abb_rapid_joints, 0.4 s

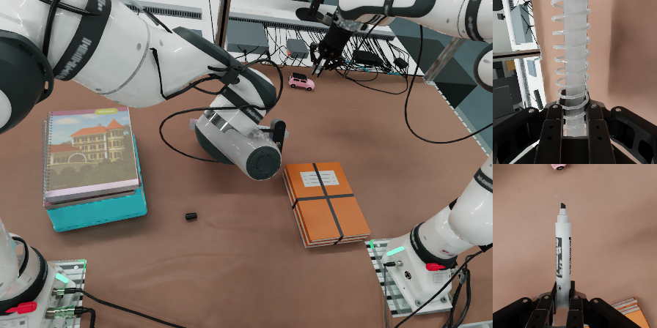R joints 25 18 -9 -97 14 114 37, 604 -298 256, -5 15 -99, -45 -88 -12, 16. L joints -56 9 -12 -128 79 130 -33, 352 18 219, 80 -6 -60, -60 7 -80, 21. Camera -251 201 865, 58 -23 -78, -14 -97 18
T_ROB_R: MoveAbsJ [25.5,18.1,-9.4,-97.2,13.8,114.4,36.9], vmax, fine, tool0;
T_ROB_R: g_MoveTo 16.4;
T_ROB_L: MoveAbsJ [-56.1,9.1,-12.2,-128.0,79.4,130.1,-33.4], vmax, fine, tool0;
T_ROB_L: g_MoveTo 20.5;

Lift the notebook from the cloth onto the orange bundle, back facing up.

T_ROB_R: MoveAbsJ [23.7,15.5,-13.7,-93.2,8.6,105.0,48.3], vmax, fine, tool0;
T_ROB_R: g_MoveTo 0.0;
T_ROB_L: MoveAbsJ [-55.6,6.7,-12.9,-129.8,80.0,131.0,-33.8], vmax, fine, tool0;
T_ROB_L: g_MoveTo 0.2;
